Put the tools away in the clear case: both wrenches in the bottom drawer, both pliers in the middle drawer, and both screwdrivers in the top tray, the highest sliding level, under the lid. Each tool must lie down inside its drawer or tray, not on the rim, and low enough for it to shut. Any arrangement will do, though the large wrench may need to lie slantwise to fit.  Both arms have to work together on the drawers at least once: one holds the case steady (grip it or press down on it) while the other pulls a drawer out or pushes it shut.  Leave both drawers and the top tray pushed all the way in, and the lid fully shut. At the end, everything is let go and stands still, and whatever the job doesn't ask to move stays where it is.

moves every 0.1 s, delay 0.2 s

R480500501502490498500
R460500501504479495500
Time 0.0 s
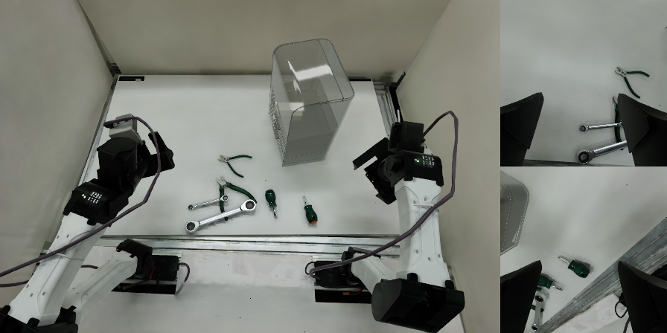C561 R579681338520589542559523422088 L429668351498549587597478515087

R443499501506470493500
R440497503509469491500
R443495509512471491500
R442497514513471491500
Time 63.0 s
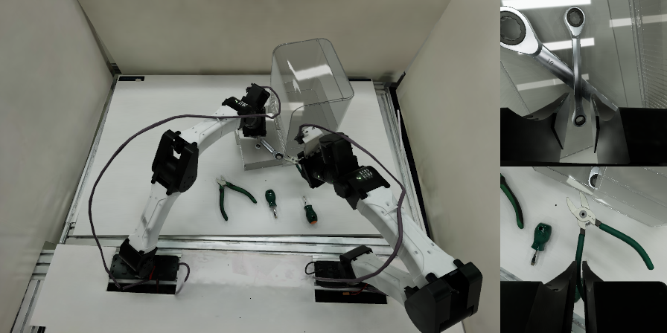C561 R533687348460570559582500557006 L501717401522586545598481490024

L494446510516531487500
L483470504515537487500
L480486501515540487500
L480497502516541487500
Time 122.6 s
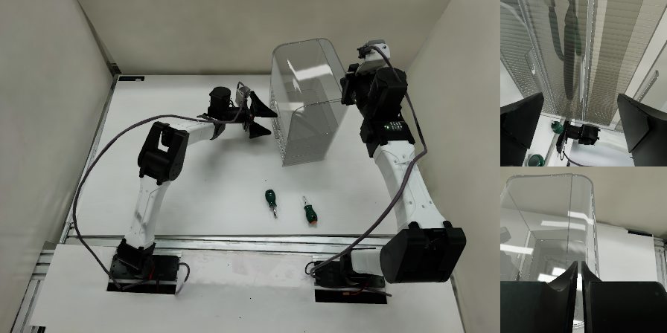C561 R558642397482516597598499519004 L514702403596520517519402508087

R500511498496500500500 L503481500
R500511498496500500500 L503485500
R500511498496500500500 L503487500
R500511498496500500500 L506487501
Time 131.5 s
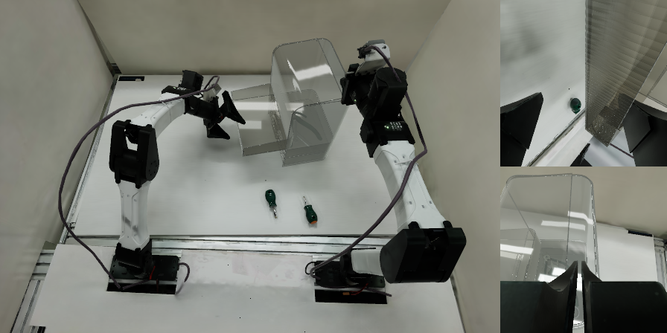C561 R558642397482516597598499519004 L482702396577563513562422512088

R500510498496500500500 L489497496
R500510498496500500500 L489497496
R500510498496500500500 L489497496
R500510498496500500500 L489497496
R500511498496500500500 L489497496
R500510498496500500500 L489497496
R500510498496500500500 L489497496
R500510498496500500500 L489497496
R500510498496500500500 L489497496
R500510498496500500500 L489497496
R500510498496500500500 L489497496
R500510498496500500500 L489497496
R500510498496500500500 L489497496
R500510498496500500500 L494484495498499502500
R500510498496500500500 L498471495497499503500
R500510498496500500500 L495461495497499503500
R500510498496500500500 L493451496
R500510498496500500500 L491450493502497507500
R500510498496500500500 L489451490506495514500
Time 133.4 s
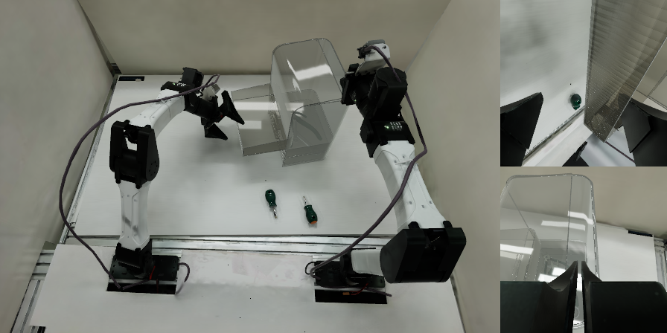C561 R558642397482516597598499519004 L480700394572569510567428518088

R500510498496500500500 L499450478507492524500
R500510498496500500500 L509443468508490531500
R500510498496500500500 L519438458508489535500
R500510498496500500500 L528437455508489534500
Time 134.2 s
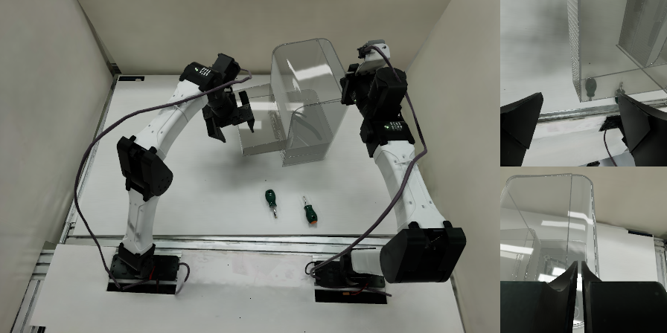C561 R558642397482516597598499519004 L485683378526595519593471520088

R500510498496500500500 L529498489520488509500
R500510498496500500500 L536492497529489503500
R500510498496500500500 L541496492537489500492
R500510498496500500500 L547488489547490497492
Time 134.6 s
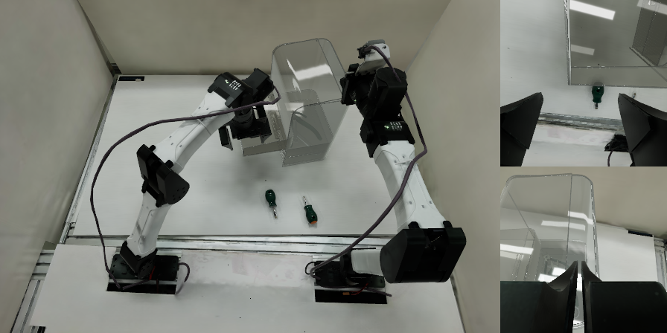C561 R558642397482516597598499519004 L492685368497595530597496523088

R500510498496500500500 L545491479550492498491
R500510498496500500500 L543498474549494499500
R500510498496500500500 L542508475544496499493
R500510498496500500500 L540516477540497499500
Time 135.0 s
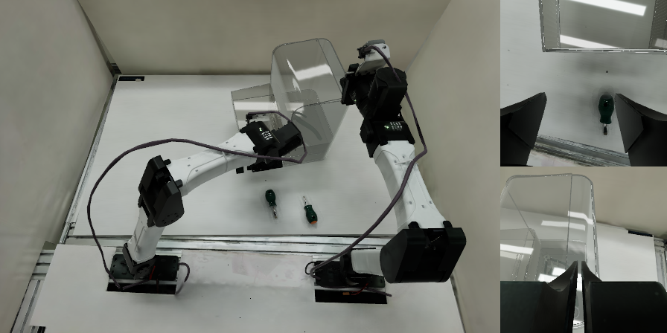C561 R558642397482516597598499519004 L498695356481580557598509520079

R500510498496500500500 L536521486528497494500
R500510498496500500500 L529532491515497491500
R500510498496500500500 L519521499508496488500
R500510498496500500500 L517503505505496486500
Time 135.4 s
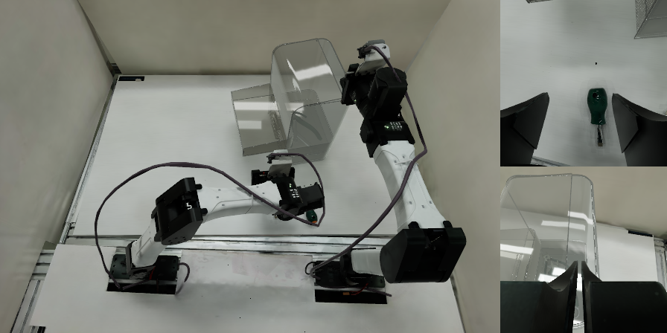C561 R558642397482516597598499519004 L507705345477556580597514518074

R500510498496500500500 L519491505505497485500
R500510498496500500500 L518488504504497486500
R500510498496500500500 L517489504504498487500
R500510498496500500500 L516489503503498487500
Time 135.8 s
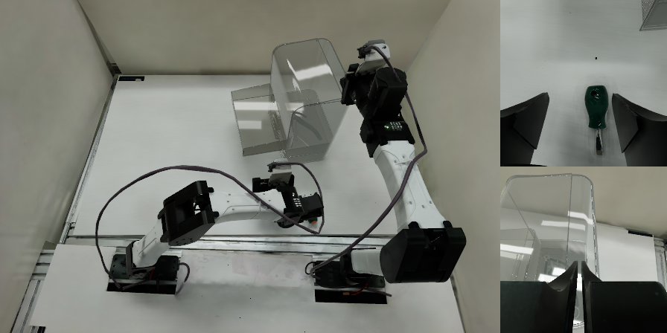C561 R558642397482516597598499519004 L507711344476554581597514519074

R500510498496500500500 L515489503503498488500
R500510498496500500500 L512489502502499491500
R500510498496500500500 L509490501501499493500
R500510498496500500500 L507490501501500496500
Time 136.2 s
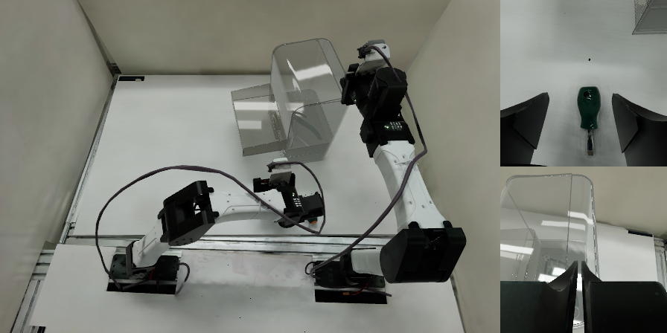C561 R558642397482516597598499519004 L509711345478554581597507521074

R500510498496500500500 L503492500
R500510498496500500500 L501494499
R500510498496500500500 L499496499
R500510498496500500500 L499497499
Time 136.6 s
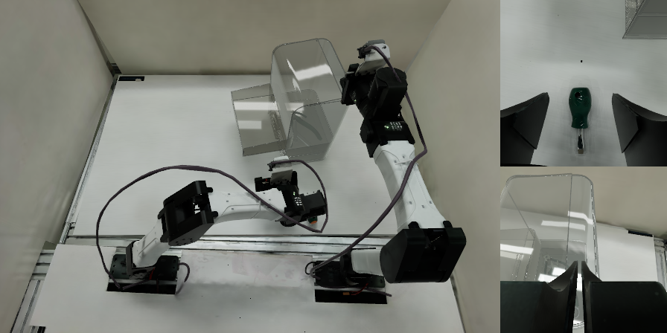C561 R558642397482516597598499519004 L511710346480554582597502522074

R500510498496500500500 L499497499
R500510498496500500500 L499497499
R500510498496500500500 L499498500
R500510498496500500500
R500510498496500500500
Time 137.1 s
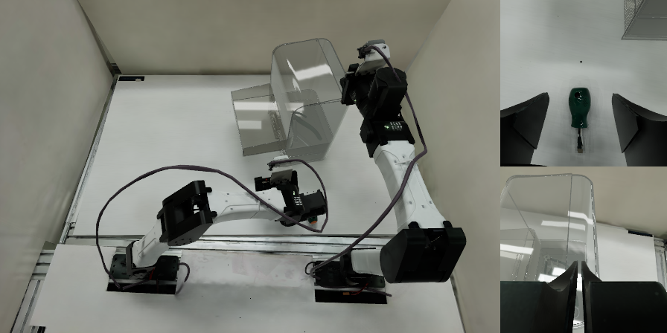C561 R558642397482516597598499519004 L511709346480554582597502522074

R500510498496500500500
R500510498496500500500
R500510498496500500500 L498510497499499500500
R500510498496500500500 L498520495499498500500
R500510498496500500500 L499529495
R500510498496500500500 L498539497
R500510498496500500500 L496545496
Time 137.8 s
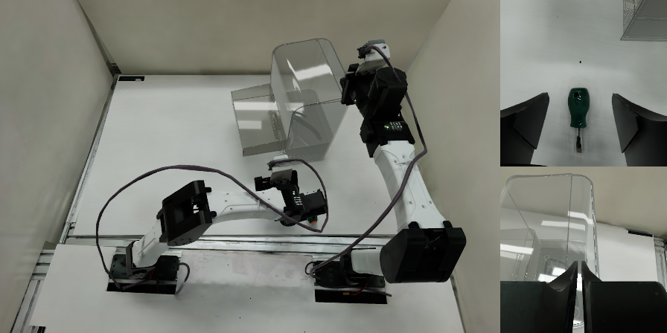C561 R558642397482516597598499519004 L511708346481554582597500523074

R500510498496500500500 L495549496499499504500
R500510498496500500500 L496546496498499504500
R500510498496500500500 L496541496498499504500
R500510498496500500500 L496536497499499503500
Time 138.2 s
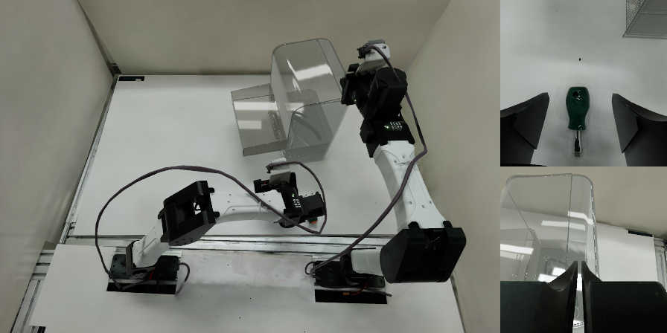C561 R558642397482516597598499519004 L511713345480554582597499524074

R500510498496500500500 L495534496499499503500
R500510498496500500500 L494533496498500504500
R500510498496500500500 L493532496498500505500
R500510498496500500500 L493530496498500505500
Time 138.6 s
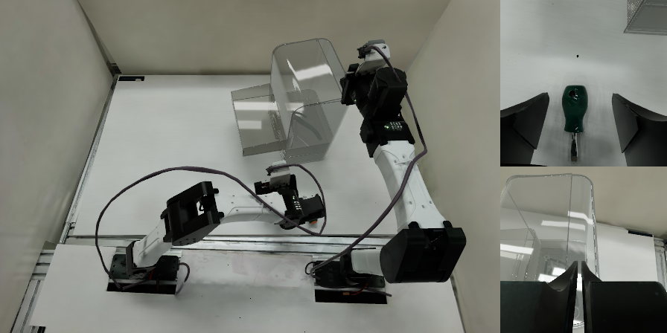C561 R558642397482516597598499519004 L512716346481554582597498524074

R500510498496500500500 L493528496498500505500
R500510498496500500500 L492528496498500506500
R500510498496500500500 L492528496498500506500
R500510498496500500500 L493525496498500506500
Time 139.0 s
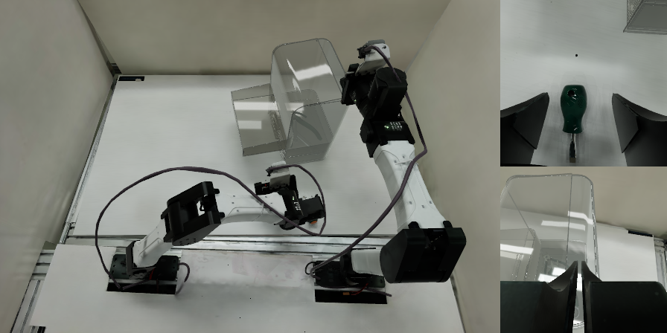C561 R558642397482516597598499519004 L512717346481554582597497524074

R500510498496500500500 L495516497499500503500
R500510498496500500500 L499505499
R500510498496500500500 L501498500
R500510498496500500500 L502496500
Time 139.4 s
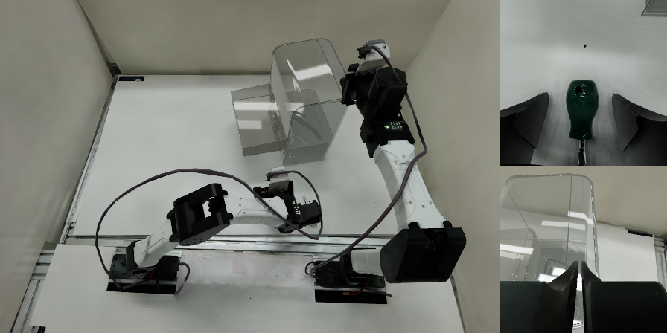C561 R558642397482516597598499519004 L510724345478554581597504524074

R500510498496500500500 L501496500
R500510498496500500500 L501496500
R500510498496500500500 L501496500
R500510498496500500500 L501496500
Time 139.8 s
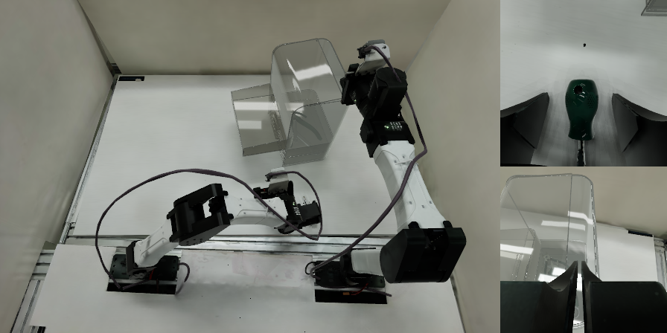C561 R558642397482516597598499519004 L510725345478554581597503524074

R500510498496500500500 L501496500
R500510498496500500500 L501496500
R500510498496500500500 L501496500
R500510498496500500500 L501496500500500499460
R500510498496500500500 L501496500500500499460
R500510498496500500500 L502496500500500499460
R500510498496500500500 L502496500500500499480
R500510498496500500500 L501497500500500499482
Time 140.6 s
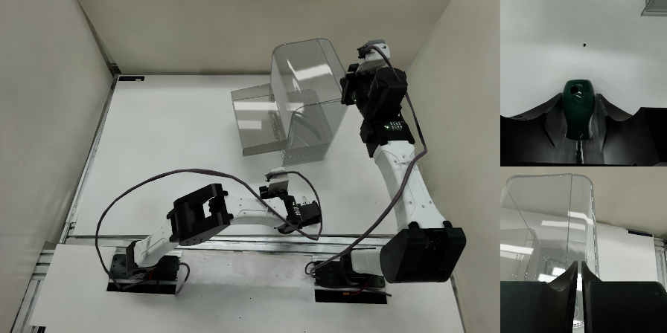C561 R558642397482516597598499519004 L510725345478554581597503524035

R500510498496500500500 L502497500500500499483
R500510498496500500500 L501497500500500499483
R500510498496500500500 L501497501
R500510498496500500500 L501498501
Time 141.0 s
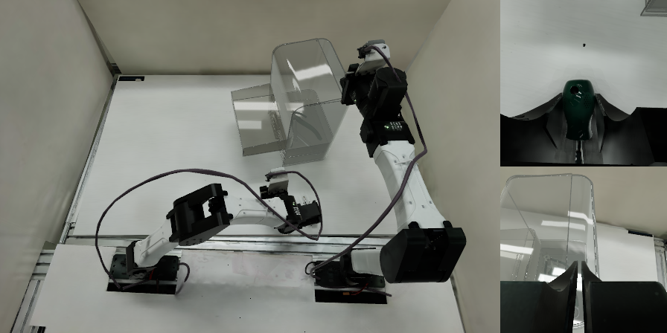C561 R558642397482516597598499519004 L510725345478554581597502524034

R500510498496500500500
R500510498496500500500
R500510498496500500500
R500510498496500500500
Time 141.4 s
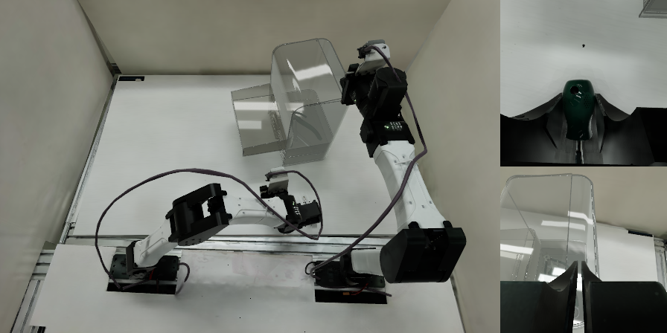C561 R558642397482516597598499519004 L510724345479554581597501524034

R500510498496500500500
R500510498496500500500
R500510498496500500500
R500510498496500500500
R500510498496500500500
R500510498496500500500
R500510498496500500500
R500510498496500500500
R500510498496500500500
R500498500495500500500 L498489499499500502490
R499486502494500500500 L496478498
R501476494495500500500 L496456499499500503490
R503467485 L496439500
R508465460 L495426508500504504490
R514462439505500500500 L491422515500508507490
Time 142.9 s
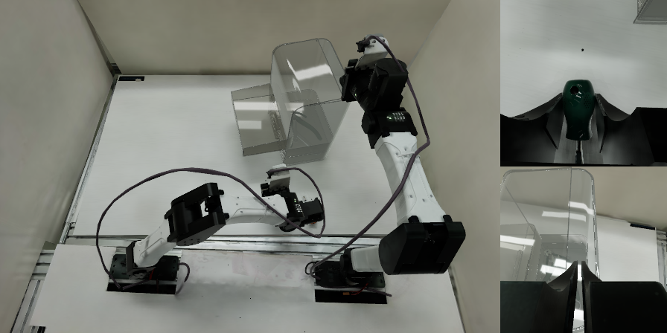C561 R558642397482525595598500519004 L511718345478554581597502524034

R516465424507500500505 L484427523499510510490
R516468421508500500505 L482431532499510511490
R508485433507499499511 L484434537500510511490
R500499446506498497508 L486436537500511510490
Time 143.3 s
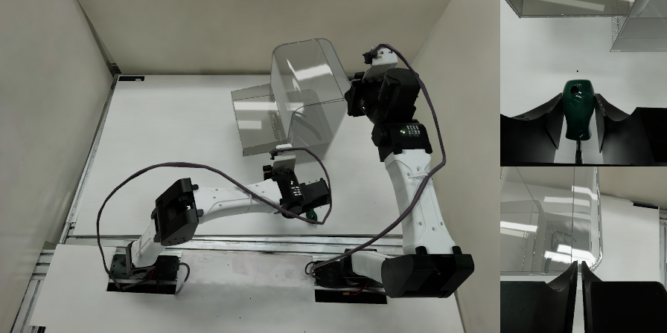C561 R559642384481532593598502519004 L513696347484554583598500519034

R494512458504498496516 L489439537499513510490
R491516466504499495510 L490440539499514509490
R489516471505499494517 L494445551501515506490
R491516474506500494511 L497451560502517503490
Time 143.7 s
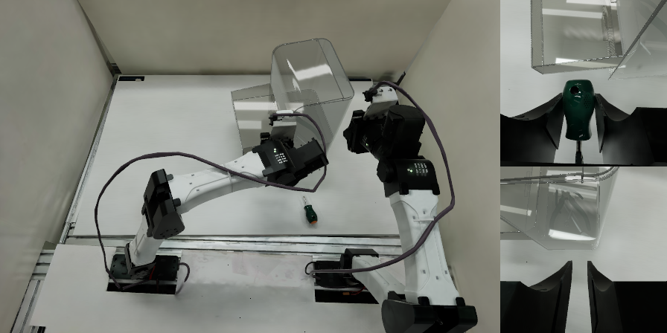C561 R559656360479547586598505521020 L509673361488552585599505510034

R493515477506502495518 L500469571504517501490
R493515480507503496511 L504483579506518499490
R491517483506504498517 L506507580505517500490
R490519484506505499511 L507524579505517501490
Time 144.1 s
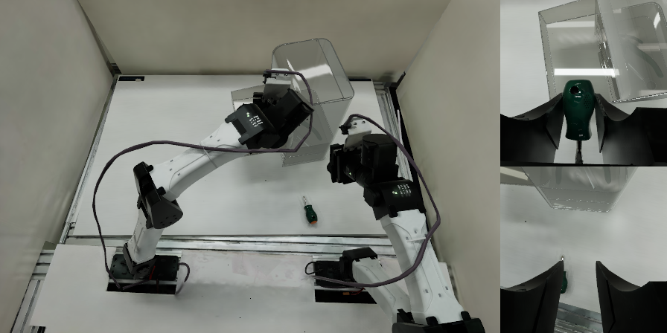C561 R553673347477561576596503527036 L506657375496550586600506501034

R488520486505505501517 L507543576502516503490
R486522488505506502511 L506558574500516506490
R484523491504505503518 L502564573498514506490
R482524494504505504512 L497564571498512506490
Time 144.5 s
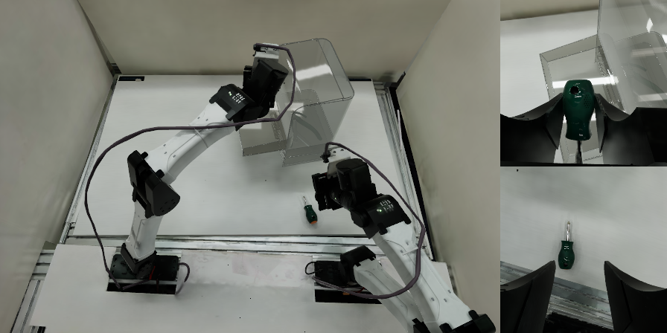C561 R549694332480575563595499532059 L500658400506547588599506490034

R484519505509506506508 L500547551499509503490
R485514514514506508500 L507525532502507500490
R485497526518507511500 L514504516504506497490
R481480534521506513500 L517492511506506495490
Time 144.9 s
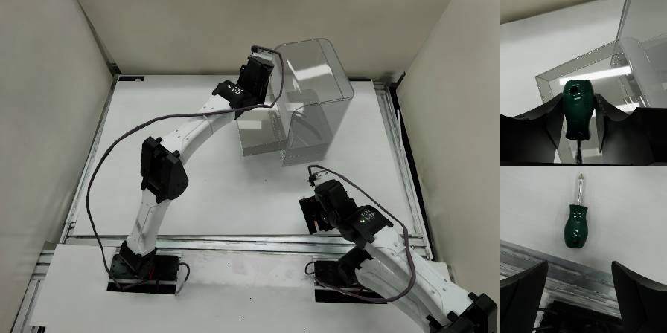C561 R547712320485585550594496535073 L495676417507554584598513484034

R478467540522506514500 L516493509506505496490
R478465540522505514500 L515495509505504496490
R479466537521504513500 L512497508504503497490
R479466537521504514500 L509500506503502497490
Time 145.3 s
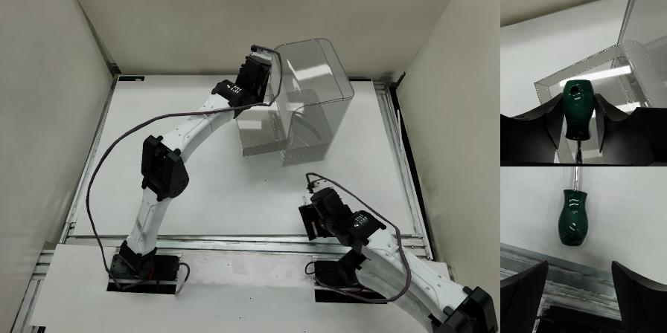C561 R549718318488587549594495533073 L496676419510552585597513481034

R480468534520503513500 L506503505
R481471530517502511500 L503507503
R484477525513502509500 L501510501
R486482520510501507500 L499510500
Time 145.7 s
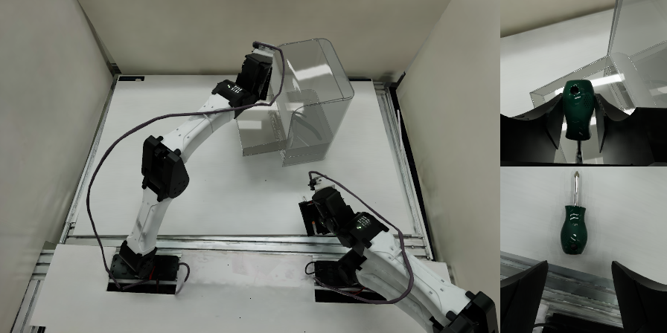C561 R547714322485581556595497530073 L499673420514548587597510479034

R490490513506500505500 L498508499
R493495508504499503500 L498504498
R496497504 L498502498
R498499502 L498502498
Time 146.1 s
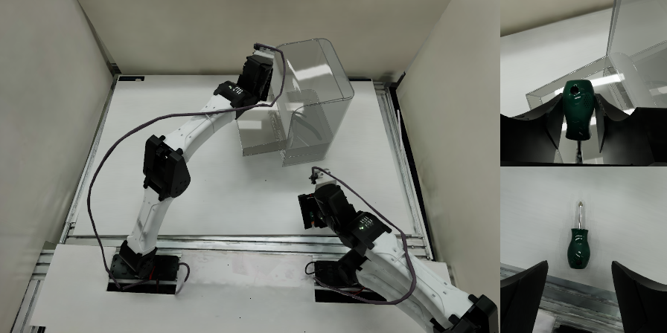C561 R544710327482575564596499528073 L499675421514548586597510479034

L498502498
R500501499 L498502498
R500502498 L498502498
R500502498 L498501498
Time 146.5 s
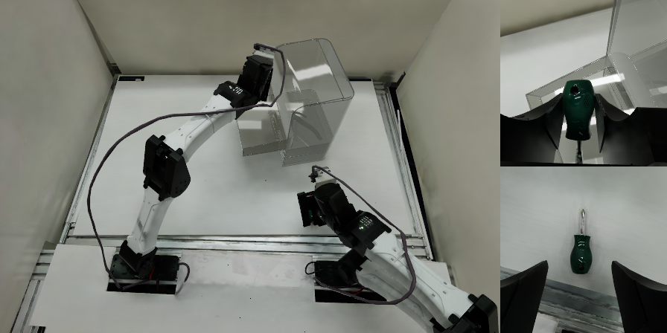C561 R543709328480573566596500528073 L499675421514548586597510479034

R501502498 L498500499
R501502498 L499497499
R500502498 L499496499
R500502498 L499496500
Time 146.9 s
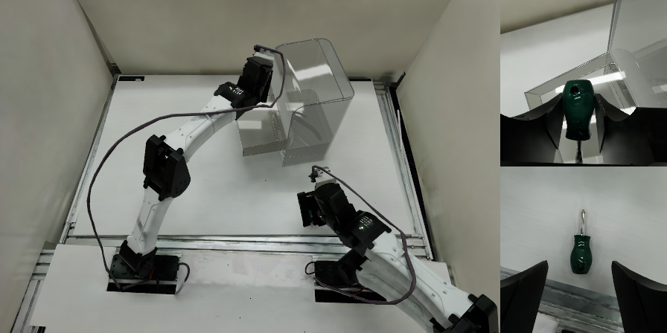C561 R543709328480573566596500528073 L499677421513550586597510479034

R500502498 L499496500
R501502498 L500495500
R500510498499502500500 L498495501
R501518499500505501500 L497495502502499499490
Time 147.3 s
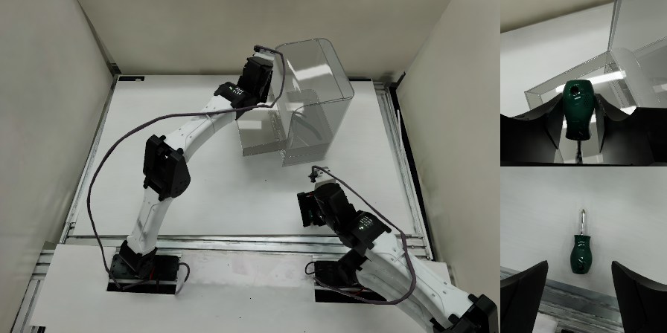C561 R543709328480573565596500529073 L499677420513550586597511479034

R501527500500505501500 L499503504503499498490
R501534501501505501500 L501512506504499497490
R502531502501504500500 L501522504503499498490
R502527502502504500500 L500522503504499498490
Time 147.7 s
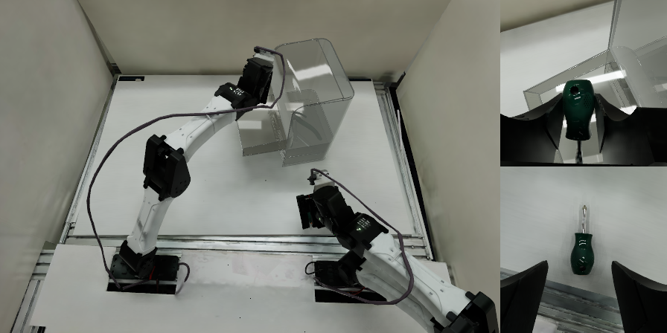C561 R543713327481574564596501528073 L499680420513551585597511479034

R501518503502503501500 L500512504505499497490
R501513503502503501500 L501504504505499496490
R501510503502503501500 L502493505506499496490
R501510503502503500500 L503489506507499495490
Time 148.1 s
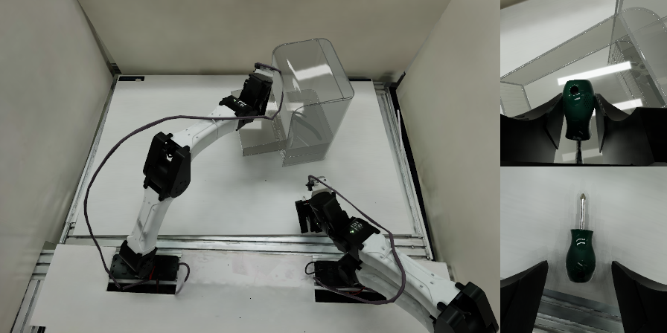C561 R544721326482575563596500528073 L498694419511555583597513479034

R503510501501503500500 L502488505506499496490
R503507501501503500500 L501487504505499497490
R503504501501503500500 L500486503504499497490
R503504501501503500500 L500486503504499497490
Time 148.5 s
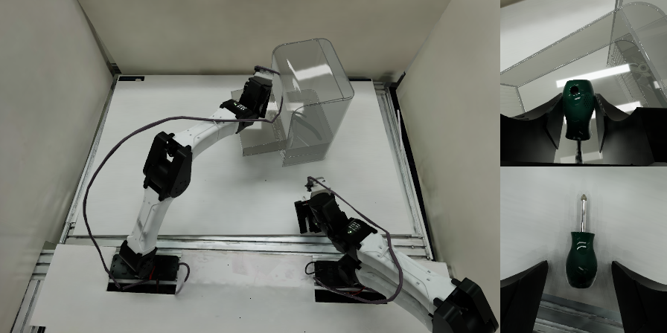C561 R543723327481575564596500528073 L498696420512553584597512479034

R503504501501503500500 L500486502504499497490
R503504500501503500500 L500486502504499497490
R503504500501503500500 L500486502504499498490
R503502500 L500486502503499498490
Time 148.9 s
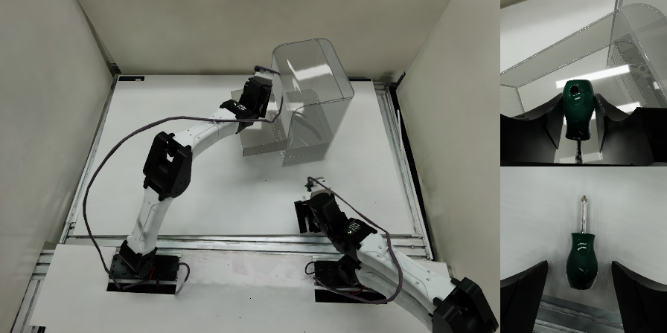C561 R543724327481574564596501527073 L498696420512552584597512479034

L500488502503499498490
L500492501
L500496501
hold
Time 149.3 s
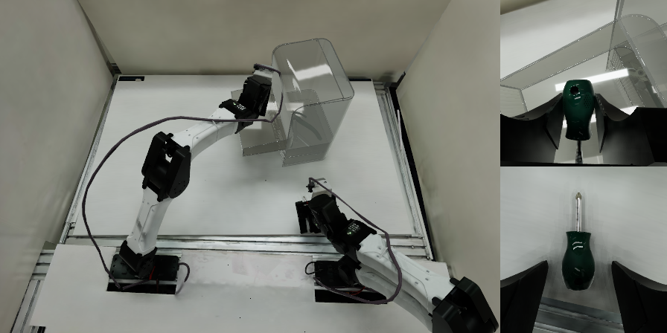C561 R544725327483574565597500525073 L498693420512550586597511480034

L500504499
L500504499
L500504499
L500504499
L500504499
L500504499
L500504499
L500504499
R500500500500500500460 L499506499
R500501500500500499460 L500507499
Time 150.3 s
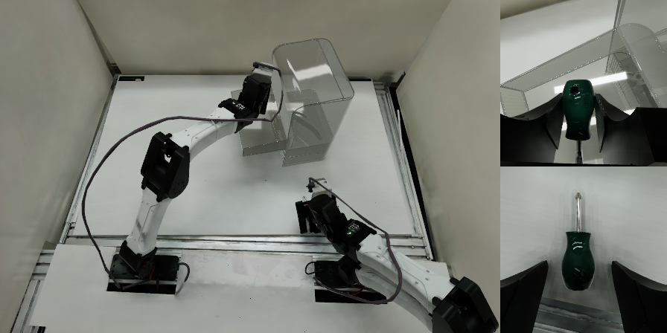C561 R544725327483574565597500525073 L498691421512548587598510480034

R500500500500500500460 L500509500
R500500500500500500480 L501506501
R500499501500500500482 L501505501
R500501500499500500483 L501504501
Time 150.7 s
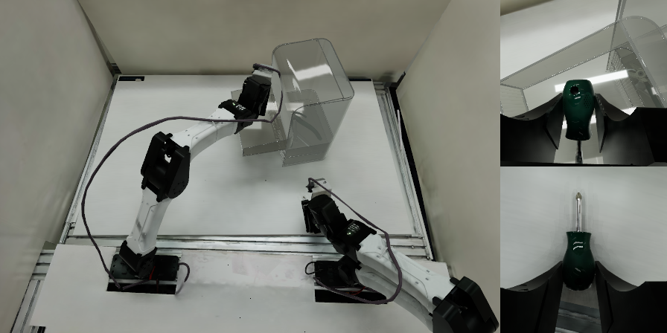C561 R544725327483574565597500525034 L498693420512550586597511480034

R500500500500500500483 L501502502501500500517
L502500502501500499517
L502499503501500499515
L502500502
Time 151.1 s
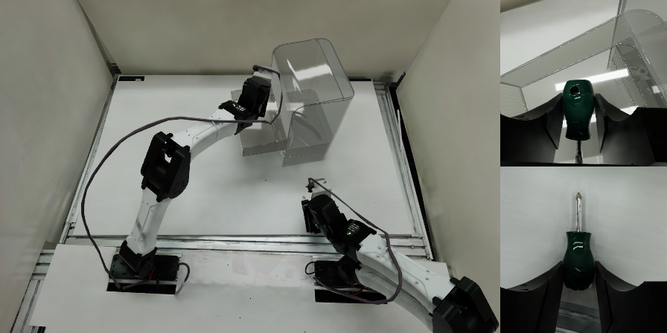C561 R544725327483574565597500525034 L498694420512550586597511480041

L501500502
L501501501
hold
hold
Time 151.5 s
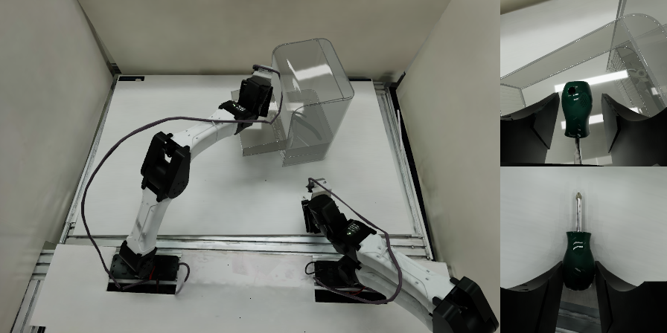C561 R544725327483574565597500525034 L498694420512549586597511480049

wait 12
R503491497498500498490 L498491492499500501500
R505482494496500497490 L495480484498500502500
R503458496497500498490 L493458485498502501500
R499436501499501499490 L491435489498504500500
R483426514503503501490 L491427489499517497500
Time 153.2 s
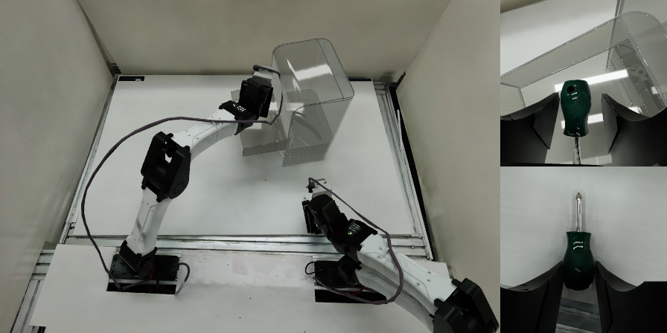C561 R545723326484576564597499525034 L498694419512551585597511480049

R472430521503505500490 L493430485498529495500
R461445524502506497490 L483456475495538498500
R456455527501507495490 L477478471493541501500
R453455530502508496490 L476499465492543503500
